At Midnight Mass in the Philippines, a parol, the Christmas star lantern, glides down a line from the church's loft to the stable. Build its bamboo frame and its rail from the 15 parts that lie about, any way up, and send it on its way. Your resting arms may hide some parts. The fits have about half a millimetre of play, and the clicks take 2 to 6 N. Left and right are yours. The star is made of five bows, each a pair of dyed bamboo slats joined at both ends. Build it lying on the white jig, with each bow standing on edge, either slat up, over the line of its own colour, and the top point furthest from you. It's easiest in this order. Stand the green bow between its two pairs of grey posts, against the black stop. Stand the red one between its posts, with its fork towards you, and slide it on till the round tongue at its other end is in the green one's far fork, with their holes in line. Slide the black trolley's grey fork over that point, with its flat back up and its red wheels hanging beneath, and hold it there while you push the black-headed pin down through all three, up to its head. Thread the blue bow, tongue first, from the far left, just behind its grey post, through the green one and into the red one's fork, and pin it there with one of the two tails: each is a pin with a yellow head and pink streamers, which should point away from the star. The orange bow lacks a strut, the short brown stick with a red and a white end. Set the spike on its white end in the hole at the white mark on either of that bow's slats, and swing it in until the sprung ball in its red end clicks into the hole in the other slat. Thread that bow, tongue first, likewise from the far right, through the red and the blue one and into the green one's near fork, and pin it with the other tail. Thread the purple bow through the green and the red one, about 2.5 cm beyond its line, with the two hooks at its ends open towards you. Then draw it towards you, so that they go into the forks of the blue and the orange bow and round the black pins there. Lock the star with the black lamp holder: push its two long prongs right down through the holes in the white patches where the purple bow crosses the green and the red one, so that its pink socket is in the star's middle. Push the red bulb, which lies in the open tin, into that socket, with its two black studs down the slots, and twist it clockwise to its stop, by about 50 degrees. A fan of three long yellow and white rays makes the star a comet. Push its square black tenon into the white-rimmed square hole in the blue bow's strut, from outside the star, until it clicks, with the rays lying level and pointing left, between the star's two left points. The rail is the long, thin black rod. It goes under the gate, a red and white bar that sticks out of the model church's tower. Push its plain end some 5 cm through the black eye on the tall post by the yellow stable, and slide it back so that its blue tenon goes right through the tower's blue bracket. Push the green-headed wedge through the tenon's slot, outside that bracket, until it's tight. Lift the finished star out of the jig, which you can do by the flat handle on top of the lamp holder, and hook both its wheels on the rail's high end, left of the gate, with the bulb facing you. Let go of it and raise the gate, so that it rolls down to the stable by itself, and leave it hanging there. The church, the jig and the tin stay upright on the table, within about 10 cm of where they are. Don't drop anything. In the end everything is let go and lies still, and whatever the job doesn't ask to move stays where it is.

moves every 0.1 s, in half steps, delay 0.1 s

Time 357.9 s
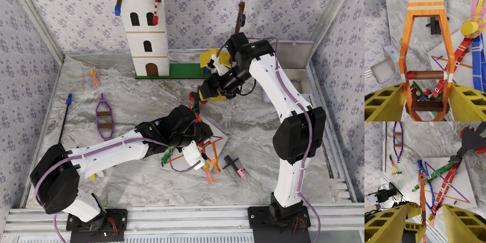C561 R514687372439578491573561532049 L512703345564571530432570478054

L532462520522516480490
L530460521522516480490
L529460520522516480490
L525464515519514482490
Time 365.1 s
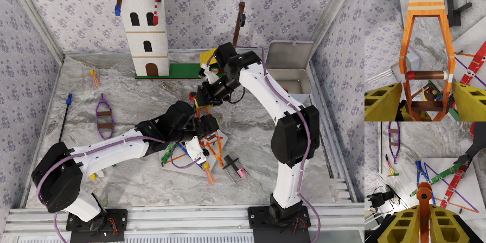C561 R507695371440579491573560532009 L517698349572561533438578492068

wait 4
L486486491
L468472483
L451460477
L440450471
L453464475
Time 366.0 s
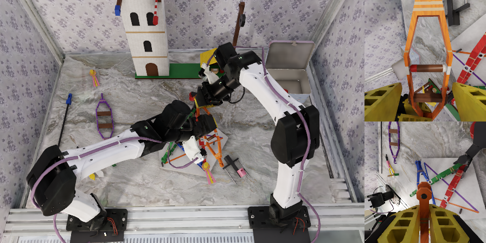C561 R507695371440579491573560532009 L513693348573559534439579492068

L470488479497504503500
L482510484495506507500
L486514485497504506500
L488508487498504504500
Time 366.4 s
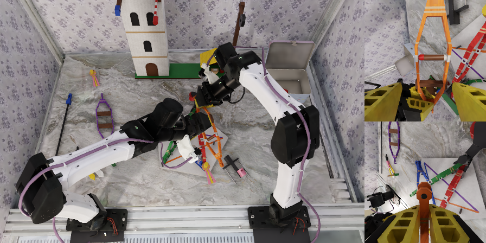C561 R507695371440579491573560532009 L510690347573559534440579492068

L489506488
L491502490
L495496494
L497494497
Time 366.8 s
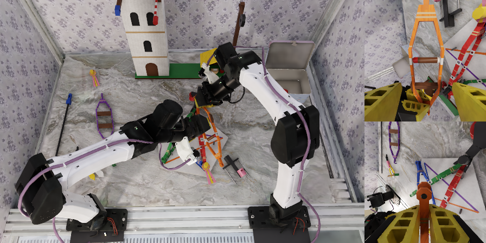C561 R507695371439579491573560532009 L509692345572561533438578492068

L499496499
hold
hold
hold
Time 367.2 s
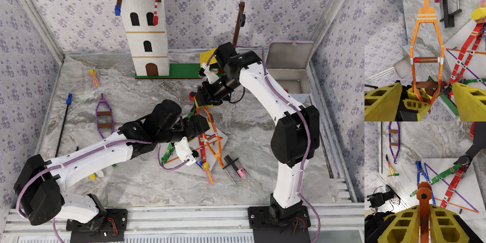C561 R507695371439579491573560532010 L509691345573560532438578492068

hold
R530494500509504495491 L494498517493490498482
R558486501517506489491 L487496531486480497482
R575482499522506485491 L486494540482474495489
R593478498528508483491 L488488546479470492500
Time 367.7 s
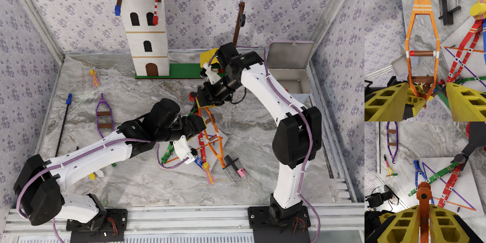C561 R512694371442581496576556533010 L506692348571562534439578486051

R599482496528508480491 L492482551481466491500
R594492490525506477491 L492484551481466491500
R594494490525506474491 L489490553478464491500
R597498487524506473491 L485494557476460492500
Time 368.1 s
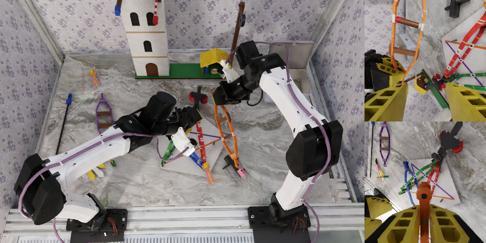C561 R525689370448585509582546535010 L504690353569562538445579472050

R594500484522506474491 L485494557478460493500
R599500480522506471491 L482494557479460492500
R597502476522506471491 L479494557479460492500
R593504477520506471491 L479494557480460494500
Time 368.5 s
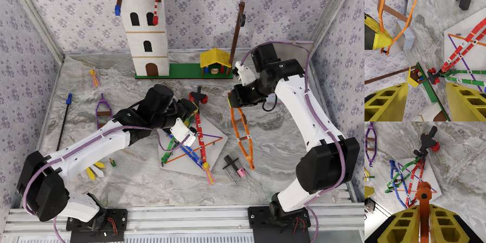C561 R539687367458589521588533535010 L500689360565563542453577456050

R595504473520508468491 L478494559481460491500
R596506471518508467491 L478494559481458491500
R592510470517508468491 L476496557481460491500
R593508466517508465491 L476494557481458491500
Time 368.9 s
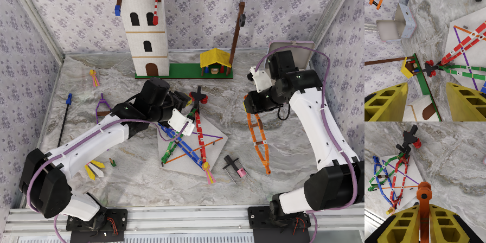C561 R552686362471591531593519533010 L496688366560565547465574443050

R594510463516508464491 L474492557481458491500
R589512464514508465491 L474494554483460491500
R563512477510506475491 L468494560482454489500
R540514490505502482491 L462496562478450488500
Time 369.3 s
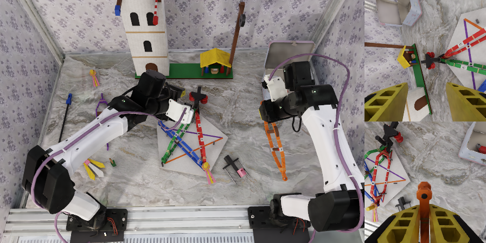C561 R563685357484591539596505529010 L492687372555566551478570432050

R521516499502500487491 L456494570478446485500
R517518501499500490491 L452494572477444483500
R515516502500500492491 L449498569478442482500
R514514501500500492491 L449502566478442482500
